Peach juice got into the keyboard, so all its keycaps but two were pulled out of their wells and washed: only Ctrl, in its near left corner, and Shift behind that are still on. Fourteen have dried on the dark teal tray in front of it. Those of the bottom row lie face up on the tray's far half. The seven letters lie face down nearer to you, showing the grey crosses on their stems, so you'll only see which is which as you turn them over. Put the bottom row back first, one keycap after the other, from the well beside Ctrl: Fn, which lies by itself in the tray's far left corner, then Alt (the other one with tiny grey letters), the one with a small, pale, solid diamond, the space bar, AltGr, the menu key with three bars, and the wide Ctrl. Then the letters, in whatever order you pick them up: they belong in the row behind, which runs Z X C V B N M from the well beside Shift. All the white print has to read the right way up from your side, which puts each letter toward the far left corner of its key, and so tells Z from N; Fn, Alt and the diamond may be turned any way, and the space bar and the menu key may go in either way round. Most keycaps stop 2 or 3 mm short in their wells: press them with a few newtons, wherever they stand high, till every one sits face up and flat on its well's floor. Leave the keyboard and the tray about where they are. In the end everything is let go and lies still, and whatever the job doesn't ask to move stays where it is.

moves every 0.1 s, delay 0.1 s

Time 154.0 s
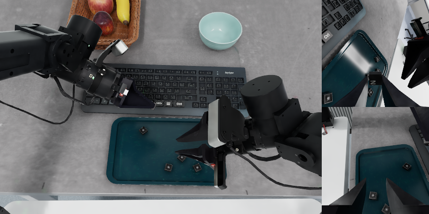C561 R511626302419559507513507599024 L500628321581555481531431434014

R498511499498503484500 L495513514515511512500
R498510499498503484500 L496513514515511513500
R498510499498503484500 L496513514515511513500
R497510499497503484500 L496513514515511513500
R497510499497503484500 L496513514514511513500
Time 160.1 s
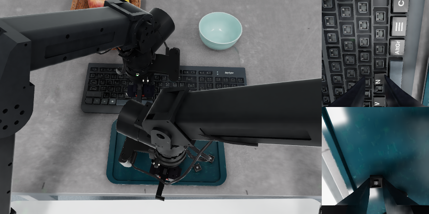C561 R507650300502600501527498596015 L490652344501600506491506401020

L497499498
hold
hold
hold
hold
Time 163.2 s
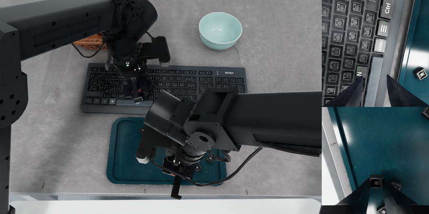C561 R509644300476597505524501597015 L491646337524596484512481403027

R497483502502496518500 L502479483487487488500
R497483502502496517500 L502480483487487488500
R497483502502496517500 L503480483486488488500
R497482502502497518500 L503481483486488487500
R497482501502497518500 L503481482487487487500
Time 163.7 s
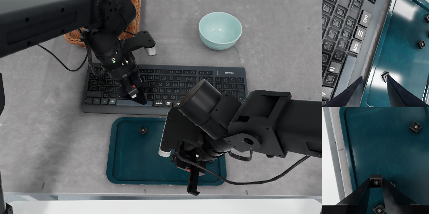C561 R511637301452588506520504598015 L493639328546584471524457413027

R497481502503496518500 L504480483488487487500
R497481502503496518500 L505480484488487487500
R497481502503496518500 L504481485487487487500
R497480502503496519500 L504482485487487487500
R497480502503496519500 L505482484488488487500
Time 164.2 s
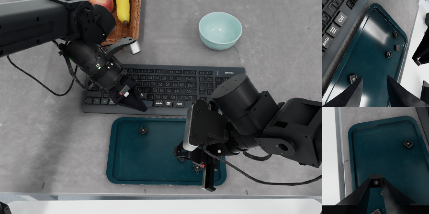C561 R512630303429570507516506598015 L495631318569564467530432433027

R497479502503496518500 L505481484488488487500
R497479502504496518500 L506481485488487487500
R497479502504496518500 L506482486488487487500
R497479502504495518500 L506482486488487487500
R496478503504495519500 L506482487488487487500
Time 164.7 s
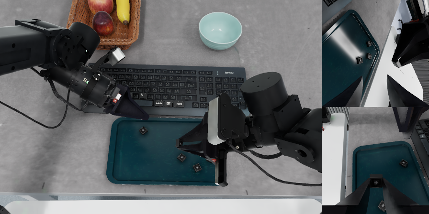C561 R512624304414550507511506599015 L498624310586542471527415455027

R495478502504496519500 L507482487488487487500
R495478502503496519500 L508482488489488487500
R494481502503496517500 L509482489489489487500
R494483501503497515500 L510483492491490489500
R494486500503498513500 L509484495493491491500
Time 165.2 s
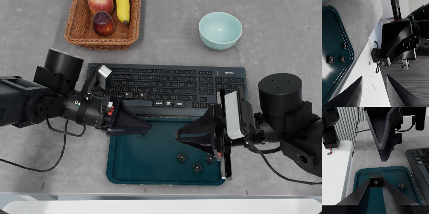C561 R510619306405529505507505600015 L501619303595523481518405475027

R495488501503498512500 L508485498495492492500
R495489500502498511500 L507488500495491493500
R496489500502498510500 L507488501496491493500
R496490499503497509500 L507489502496492493500
R496492499503497512500 L508489503494490490500
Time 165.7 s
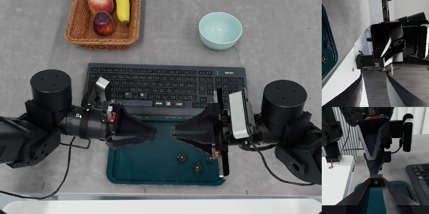C561 R508617306401515504504504600015 L504616301599511489510401488027

R495493499503497515500 L508490502492487488500
R497490499504498512500 L505488504496490490500
R499487498504499507500 L502486506500494493500
R500493497502499503500 L501490505502497497500
R500498497 L500493503502498499500
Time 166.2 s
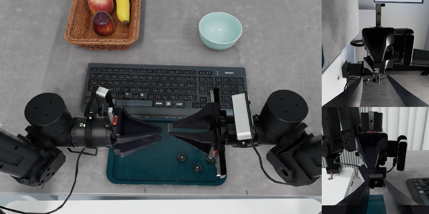C561 R507615307400503503503502600015 L506615301600501498501400497027

R500498498 L500495503
R500498498 L500495503502498499500
R500498498 L500496502
R500499498 L500496501
L500498501
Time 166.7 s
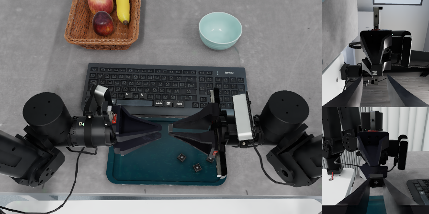C561 R507615307400502502502502600015 L506614302600501500501400496027

hold
hold
hold
L504499501
L507499502
L507500502
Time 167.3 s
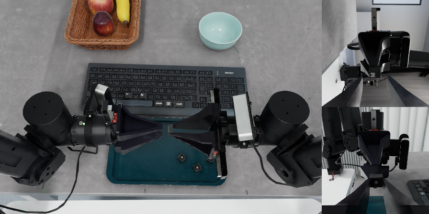C561 R507615306400502502502502600015 L507613302600500499500400495027

L506500502
L506500501
L507501500
L504502500
L501501500
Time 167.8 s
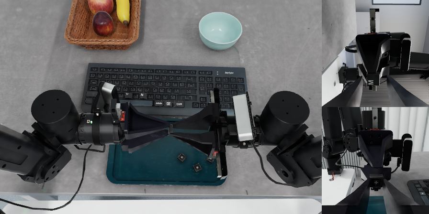C561 R507615306400502502502502600015 L510613303600501500501400495027

L500501500
hold
L500501500500500500494
L500501500500500500494
L500500500500500500488
L500500500500500500488
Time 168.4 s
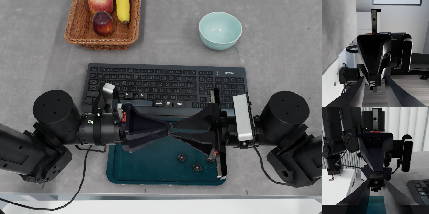C561 R507615306400502502502502600015 L510613303600501500501400495018

L500500500500500500490
L500499500500500500492
L500499500500500500495
L500500500500500500495
L500500500500500499504
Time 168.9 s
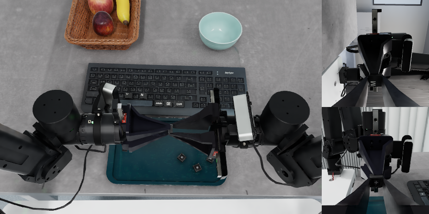C561 R507615306400502502502502600015 L510613303600501500501400496014

hold
hold
hold
hold
R500500500500500500514
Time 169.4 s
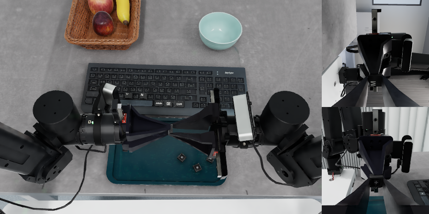C561 R507615306400502502502502600015 L510613303600500500500400496014

R500500500500500500509
hold
hold
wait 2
R502500500 L497502501
R504500500 L494502502
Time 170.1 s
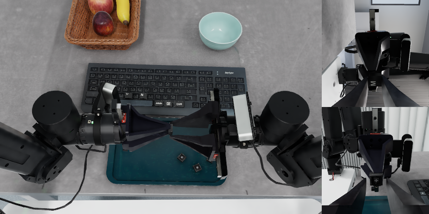C561 R507615306400502502502502600024 L510613303600500500500400495014

R506501500501499497500 L491503505504503504500
R508501500502498494500 L490505507509506507500
R509504499502497489500 L491508511513509510500
R510508498502497486500 L492512512515511512500
R511512497502497484500 L493514513516512513500
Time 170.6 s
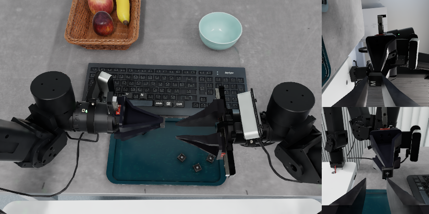C561 R511615306401515499499499600024 L506616309599514492512403479014

R511514496503496483500 L493515512516512513500
R510513496504495483500 L494515511516512513500
R510513496504495483500 L494515511516512513500
R509513496504496483500 L494514511517512513500
R509512496505497483500 L495514513517512513500
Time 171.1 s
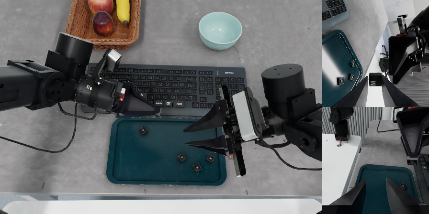C561 R515620304408538494492496600024 L504622316592536482525414455014

R508512497505496483500 L495513513517512512500
R508512497505496483500 L496513513517511512500
R507512497505496483500 L496512514516511512500
R507512497505496483500 L497512515516511513500
R506511498505496483500 L498513514516511513500
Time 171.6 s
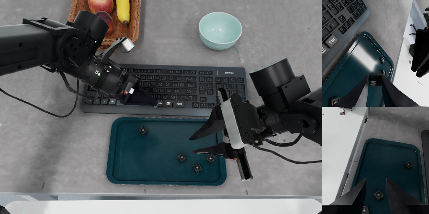C561 R518625302422562492484493598024 L502629324579559480531435431014

R506511498504496483500 L498513514516511512500
R506511498504496483500 L498512514515512512500
R506512498504496483500 L498512514515512513500
R505512498504496484500 L498513514515511513500
R505511498504496484500 L498513514515511512500
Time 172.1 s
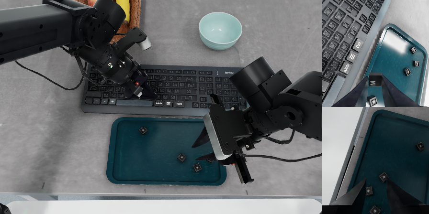C561 R520632301442581491475493597024 L500636331561578486529462412014

R504510499505496484500 L498513515516511512500
R504510499505496483500 L499513514516511512500
R504511499504497483500 L500513514515511513500
R504511499504497484500 L500514515515511512500
R503510500504498485500 L499514514514510511500
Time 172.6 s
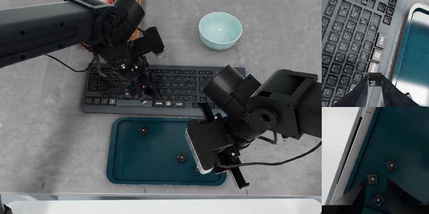C561 R521638299469595495465494593024 L498645340540592500516493402014

R502507500503498487500 L499512511512509510500
R502505501502499489500 L500509509510507508500
R502502501501500494500 L501505505506504504500
R502502501502499494500 L500505504506504504500
R500502500502499492500 L499507502507505506500
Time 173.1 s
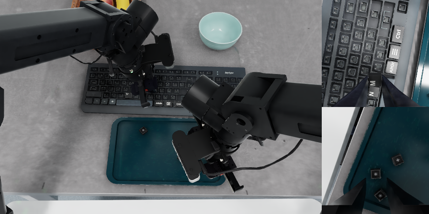C561 R521641299483599498461496592024 L497648344530595511507509401014

R500503500502498491500 L500508502508506507500
R501502501502499493500 L500506502506506505500
R501502501502499490500 L499506502509507507500
R501502500503498486500 L499507500513509510500
R501501500502498490500 L500504499509507507500
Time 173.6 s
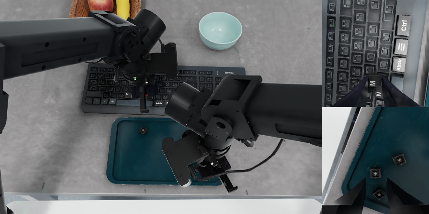C561 R520643299497600501458498591024 L496652345520596521496522403014

R503500500501500495500 L502499501504503502500
R502499501 L500498502
hold
hold
hold
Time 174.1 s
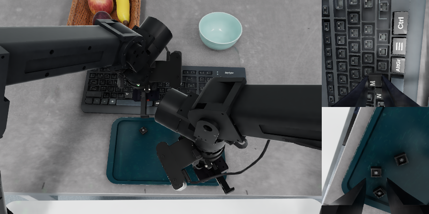C561 R521643299501600502457498590024 L496652345518595524492526404014

hold
hold
hold
R500504500 L499503498
R500509500500501500500 L498506496
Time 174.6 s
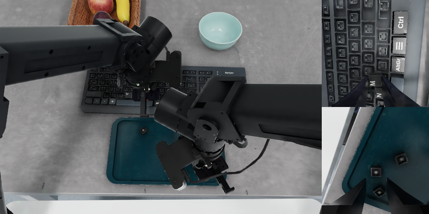C561 R521643299502600502457499590024 L496652345519595524493526404014

R500512500500502501500 L498507496
R501512500 L499505498
R501508500 L500502499
R500507500500501501500 L500501498
R500508499 L500501498
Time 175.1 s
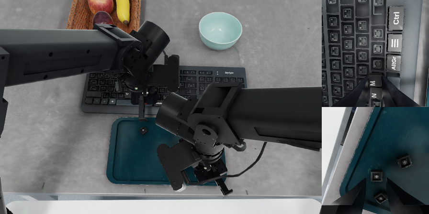C561 R521647299501600502459498591024 L495654344519595524493526404014

R501508499499502500500 L500501498
R501508499 L499501498
R501508499 L497501498
R500506499 L498501499
R500503499 L499502499
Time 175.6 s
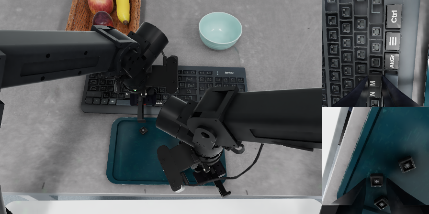C561 R521650299501600502460499592024 L495654343519595524493526404014

R500502498 L499502499
R501501498 L499502499
R501501498 L499502499
R501501498 L499502499
hold
hold
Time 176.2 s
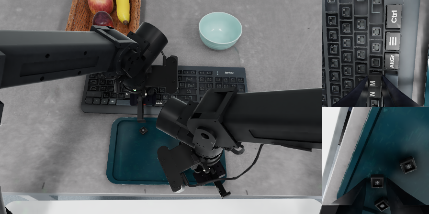C561 R522650299501600502460499592024 L495654343519595524493526404014

hold
hold
hold
R500500500500500500494 L499501500500500501514
R500500500500500500494 L499501500500500501506
R500500500500500500488
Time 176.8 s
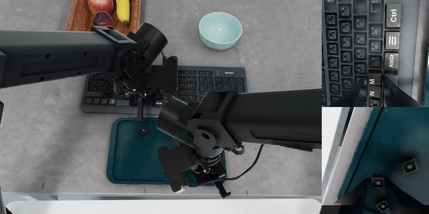C561 R522650299501600501460499592019 L494654344519595525493526404022

R500500500500500500490
R500500500500500500492
R500500500500500500495
R500500500500499500495
R500500500500500500504 L501498500494499505500
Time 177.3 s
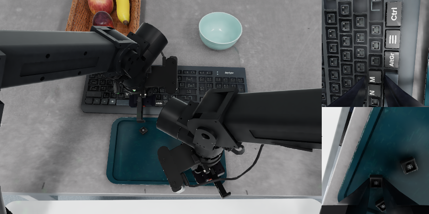C561 R522650299501600501460499592015 L494654343518595524493526404020

L501496500489499511500
L499496499487499515500
L497496498486499516500
L495498497491499511500
L495499496496499505500
